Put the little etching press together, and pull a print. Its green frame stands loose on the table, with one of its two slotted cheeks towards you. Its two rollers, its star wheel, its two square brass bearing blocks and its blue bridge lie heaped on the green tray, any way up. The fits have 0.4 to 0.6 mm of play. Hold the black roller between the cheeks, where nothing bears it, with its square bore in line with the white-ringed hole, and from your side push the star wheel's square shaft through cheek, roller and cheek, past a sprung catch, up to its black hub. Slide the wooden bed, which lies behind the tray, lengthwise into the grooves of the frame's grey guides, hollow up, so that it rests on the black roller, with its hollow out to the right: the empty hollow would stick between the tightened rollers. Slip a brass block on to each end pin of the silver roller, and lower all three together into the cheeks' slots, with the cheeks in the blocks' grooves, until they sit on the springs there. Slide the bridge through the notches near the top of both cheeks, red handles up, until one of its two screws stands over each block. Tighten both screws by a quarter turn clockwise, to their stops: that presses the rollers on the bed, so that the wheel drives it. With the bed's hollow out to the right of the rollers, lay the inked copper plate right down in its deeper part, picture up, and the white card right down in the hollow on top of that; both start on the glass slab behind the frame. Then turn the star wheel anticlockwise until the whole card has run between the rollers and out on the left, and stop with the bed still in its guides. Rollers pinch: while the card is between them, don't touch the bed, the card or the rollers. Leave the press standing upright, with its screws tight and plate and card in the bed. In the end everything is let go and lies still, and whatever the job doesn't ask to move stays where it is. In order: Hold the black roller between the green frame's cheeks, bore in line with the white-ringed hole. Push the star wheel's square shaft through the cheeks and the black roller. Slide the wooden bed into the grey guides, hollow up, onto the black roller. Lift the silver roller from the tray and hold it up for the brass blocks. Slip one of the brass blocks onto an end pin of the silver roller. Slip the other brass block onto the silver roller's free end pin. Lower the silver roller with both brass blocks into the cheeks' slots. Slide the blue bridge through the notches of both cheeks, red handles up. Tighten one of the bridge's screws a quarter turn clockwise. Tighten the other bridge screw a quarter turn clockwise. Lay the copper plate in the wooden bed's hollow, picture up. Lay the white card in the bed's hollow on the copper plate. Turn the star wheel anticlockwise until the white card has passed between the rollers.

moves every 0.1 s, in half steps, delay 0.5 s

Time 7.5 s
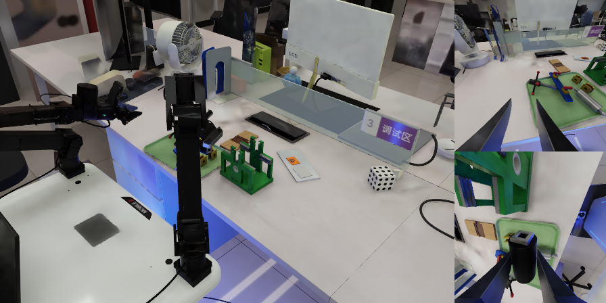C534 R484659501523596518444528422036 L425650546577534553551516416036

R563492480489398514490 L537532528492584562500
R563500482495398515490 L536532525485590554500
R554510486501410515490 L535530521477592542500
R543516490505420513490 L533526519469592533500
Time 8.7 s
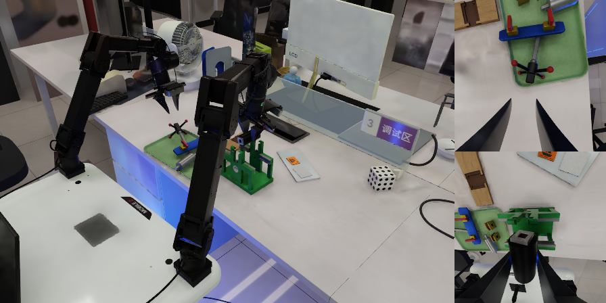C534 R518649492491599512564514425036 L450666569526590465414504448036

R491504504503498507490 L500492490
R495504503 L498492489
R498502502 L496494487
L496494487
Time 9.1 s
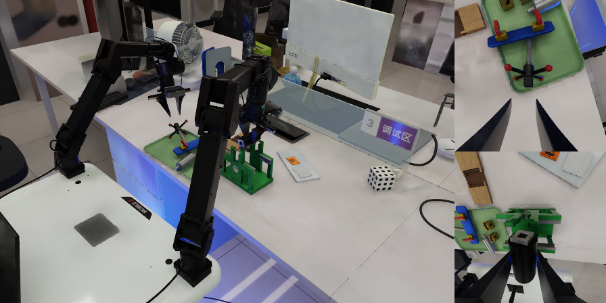C534 R518650492491599512565515425036 L451669567521588457410501457036

L498494491
L499494494
L500496498
hold
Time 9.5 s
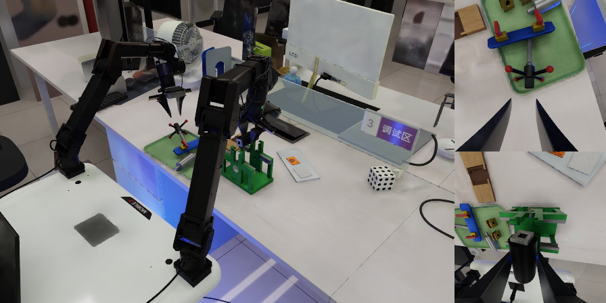C534 R517650493488598513565518426036 L451669567521588457410501457036

hold
hold
hold
R500502502 L502512492
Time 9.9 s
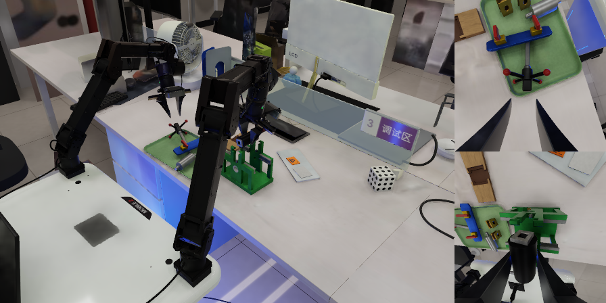C534 R517650493488598513565518426036 L451668566521587455410500457036

R500504502501500504490 L501526484
R500504502 L506538479
L512538480
R500506500 L513530486
R500510502 L510520492
R500514502 L506510499
R500514502 L504504501
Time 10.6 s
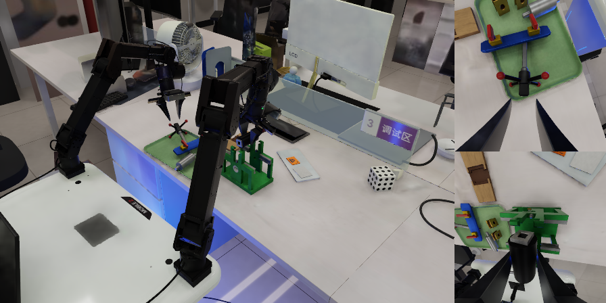C534 R517650493486598514565520426036 L450673563520586454409499458036

R500512500
R500508502
R500502502 L502498500500498498465
R500500500 L502498500500498498465
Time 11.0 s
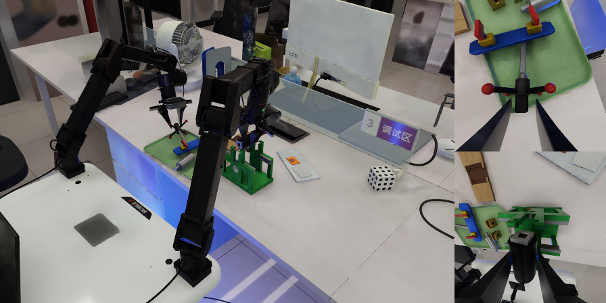C534 R517652493486598513565520426036 L452677561520587455409499458036

L502498500500498500479
R500494500 L500498500500500500483
R500492500 L500498500500500500483
R500492500 L500498500500500500483
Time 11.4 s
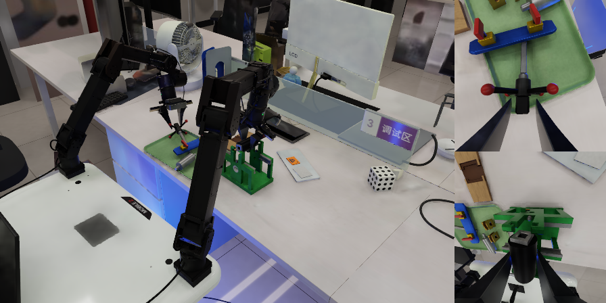C534 R516655493486598513565519426036 L452678561521587455409500458022

R500494500 L499496504
R500496500 L496492507
L490486518
L482486527
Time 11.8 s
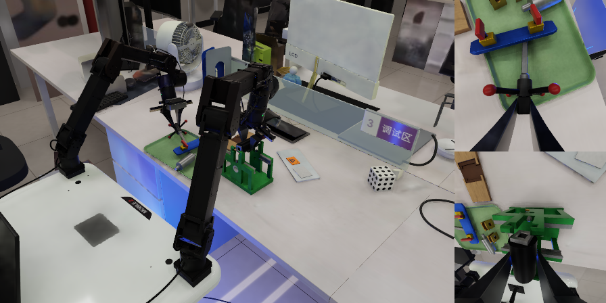C534 R516655493486598513565519426036 L452678561521587455410500457018

L477486534
L475488536
L478476530
L481466523
L489448506498500498490
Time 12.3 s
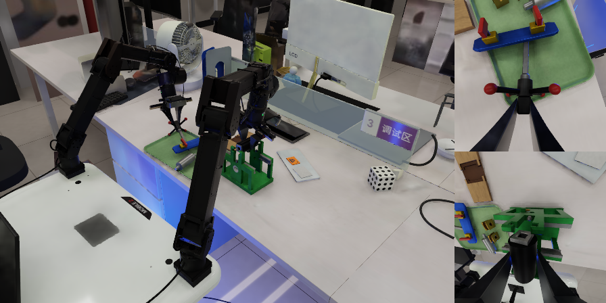C534 R516655493486598513565520426036 L451675565522588457410501457018

L493434496500498498490
L497442493503498496490
L497454493503498495490
L497478495
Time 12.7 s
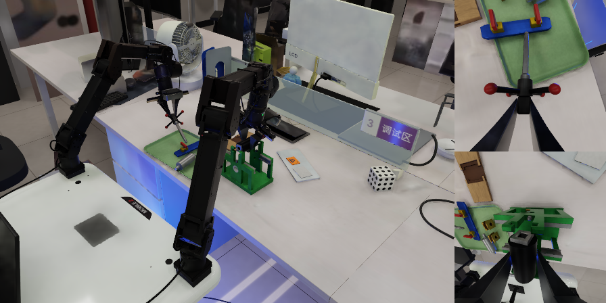C534 R516655493486598514565520426036 L448670572522587457410502456018

L499492496
hold
hold
hold
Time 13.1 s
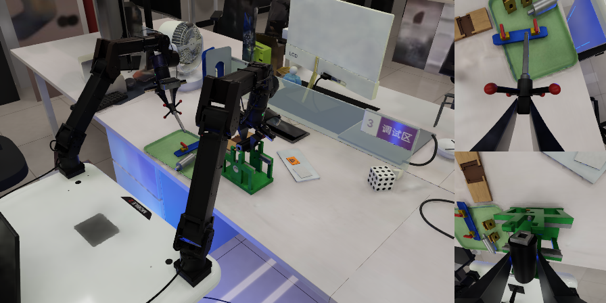C534 R516655493486598514565520426036 L447660572524588460410505456018

R500514500 L493492486499496504490
R500528502 L484486476498492508490
R500546502 L471476451504484519490
R502556502 L461472429510478531490
R502560502 L458470406519468538490
R502558502 L462472395525460540490
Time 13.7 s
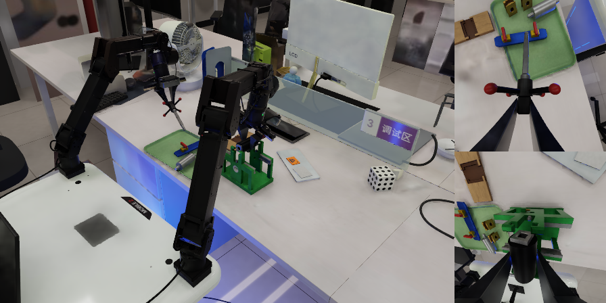C534 R516655493486598514565520426036 L446659571524588459411504455018

R500552502 L467478391529452536490
R500548502 L474484393535448531490
R500532502 L484490395539442520490
R500520502 L492494394542438513490
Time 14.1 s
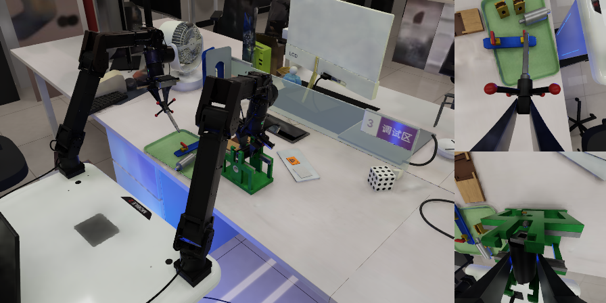C534 R516664493486598514565520426036 L440653557515593465418492444018

R500510500 L508500398543434500490
R498510498 L518506400543432490490
R498510498 L532512402539432479490
R498510498 L542514404537432469490
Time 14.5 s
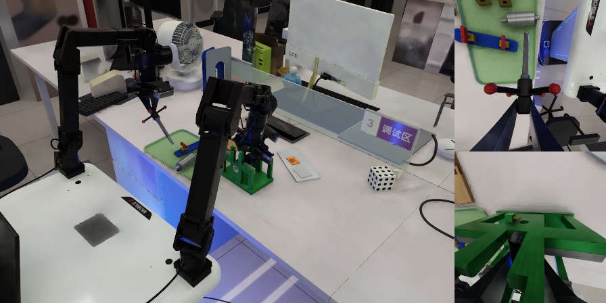C534 R516672493486598514565520426036 L434649533502599486438490423018

R500506500 L555520409533432460490
L562524412528432453490
L574530417521436447490
L580532418516440442490
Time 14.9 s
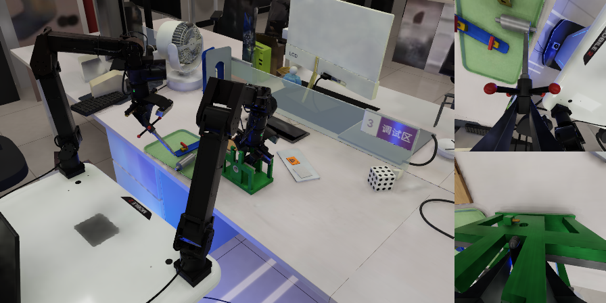C534 R516672493486598515565520426036 L435649510504599510468511406018

L587534420509444436490
L593532421505448432490
L601532422498452430490
L604532427492454429490
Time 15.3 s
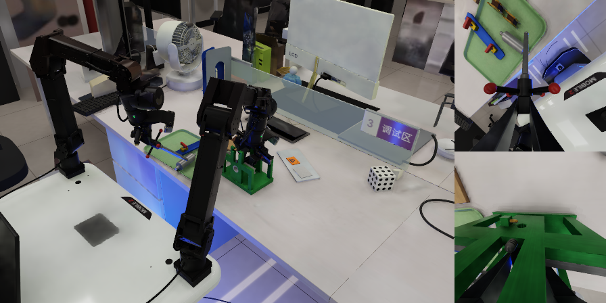C534 R516673493486598514565520426036 L442655489518594528507527404018

L603532433487458432490
L600528438486464436490
L590522459488472447490
L582514476493478456490
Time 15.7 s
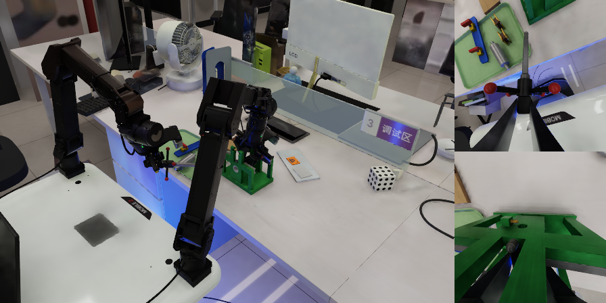C534 R516673493486598514565520426036 L455664472537585537543519412018

L563498500498486469490
L549488520504490478490
L532482525509492485490
L521484516510496490490
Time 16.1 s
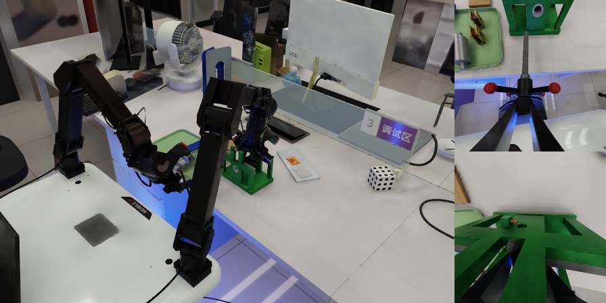C534 R516673493486598514565520426036 L470674459554576536562493422018

L514486513510496490490
L512488511510496490490
L512488511510496490490
L512488511510496490490
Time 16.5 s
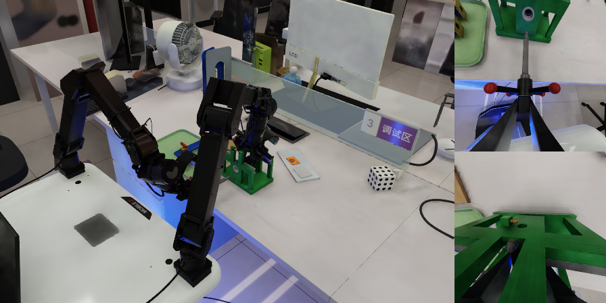C534 R516673493486598514565520426036 L477675459559573536566483426018

L510488510508496491490
L507492505505498493490
L504494503
hold
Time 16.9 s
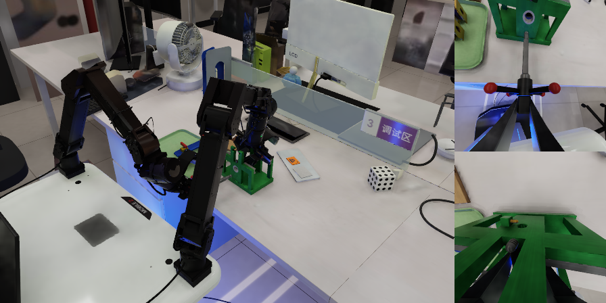C534 R516673493486598514565520426036 L478675459559572536566484426018

hold
hold
hold
hold
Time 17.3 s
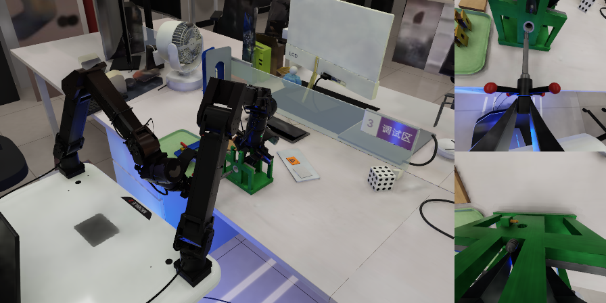C534 R516673493486598514565520426036 L479674460562568539566483427018

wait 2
L507500504
L513498505500502498490
L518498510
L521500516
L523502519
L521504516
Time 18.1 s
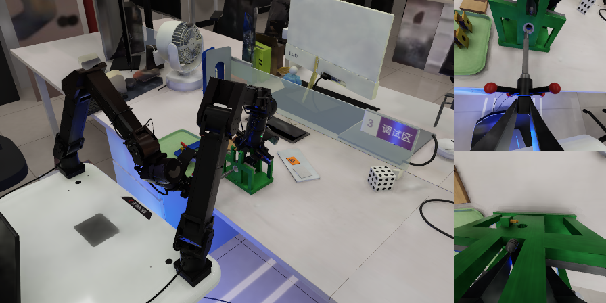C534 R516673493486598514565520426036 L479674460562568540566484426018

L520504512
L520502512
L513502509
L508502502
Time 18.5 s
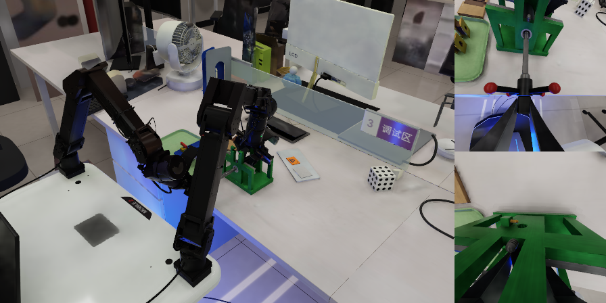C534 R516673493486598514565520426036 L483673463563567540565483426018

L502502498
L502502498
L502502498
L502504498
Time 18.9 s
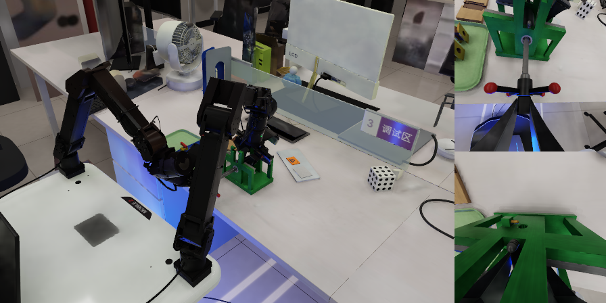C534 R516673493486598514565520426036 L486673465563567540565484426018

L502502498
L501502496
L500504498
L498504498
L498502498
hold
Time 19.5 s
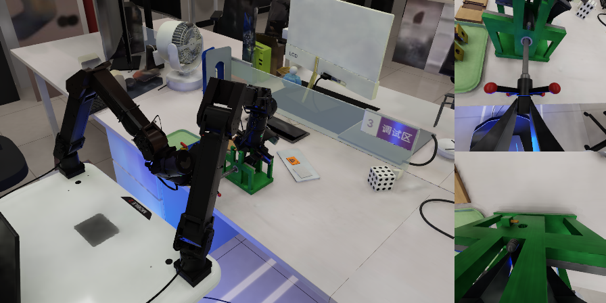C534 R516673493486598514565520426036 L486673465563567540565483426018

L498504498
L505502503
L513502509
L519502516
L521502518
L524502523
L526502525
L529502528
L533502529
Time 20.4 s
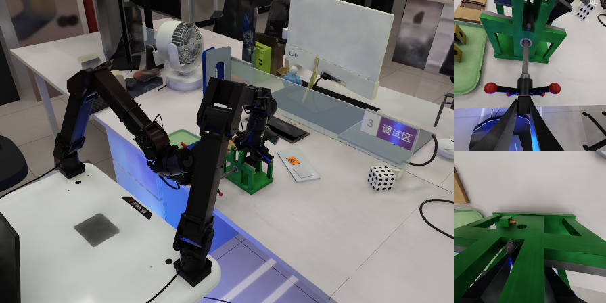C534 R517673493486598514565519426036 L488673467563567539565483426018

L529500526
L526500524
L520498520502500498490
L520498520
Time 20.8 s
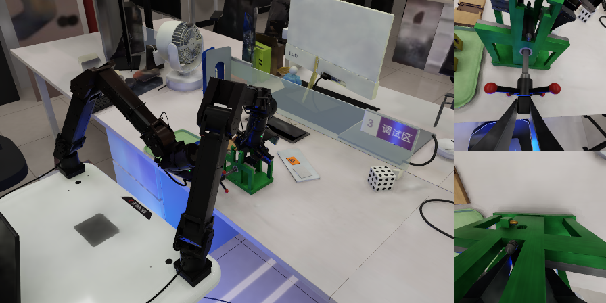C534 R517673493486598514565520426036 L493673471563567539565482426018

L516496520503498496490
L516494520
L511494515
L510496512
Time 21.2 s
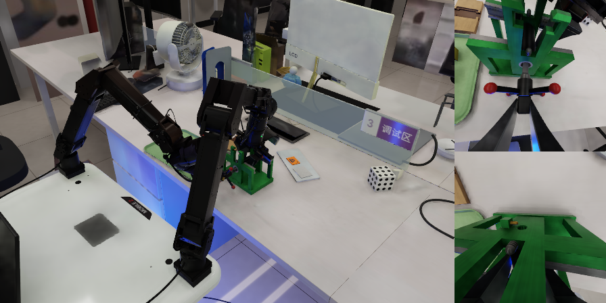C534 R517673494486598514565520426036 L497673475562568539565483426018

L506496509
L505496507
L505496507
L505496507
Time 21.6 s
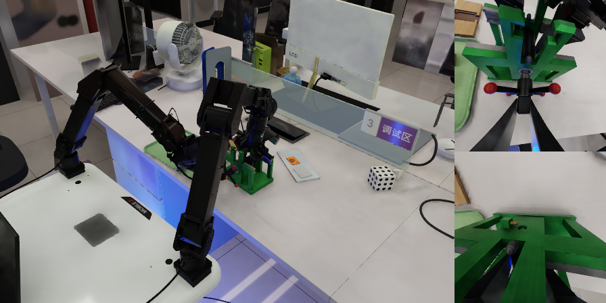C534 R517673494486598514565520426036 L499673477563567539565483426018

L505496507
L503496507
L503496505
L503496505
L501496504
L501496504
L501496504
L501496504
L501496504
L501496504
L501496504
L501496504
L501496504
L502496502
hold
L500498502
L500498502
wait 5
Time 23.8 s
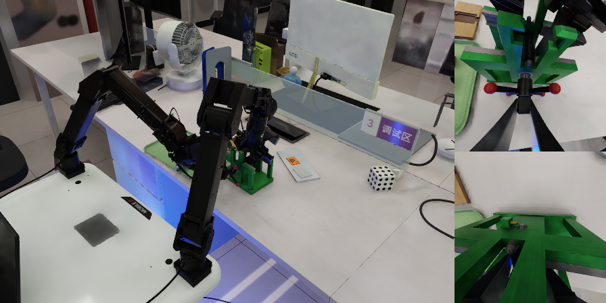C534 R517673493486598514565520426036 L500673478563567540565483426018

hold
hold
L498500500500500500514
L498500500500500500512
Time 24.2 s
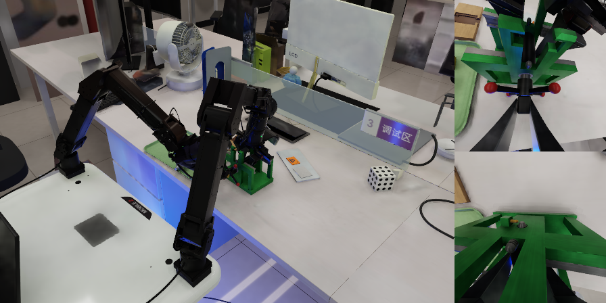C534 R516673493485598514565520426036 L500673478563566540565483426018

L498502500498500502509
L497512485493506507500
L497512485493506507500
L497510485493506505500
L495506485493506503500
L493502486
L480482480
